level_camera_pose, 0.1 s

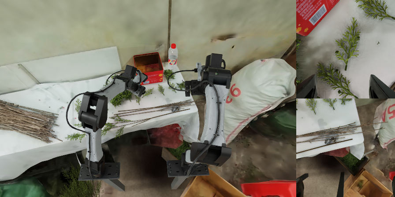R 214 629 472, -2 89 46, 100 1 2, 98. L -75 842 650, 35 84 42, 77 0 -64, 61. Camera 938, -2 82 57, 100 3 0
R553657368498589546600501502098 L481710412535584542577500436061

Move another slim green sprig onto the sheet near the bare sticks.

L484713412535583542577500436061
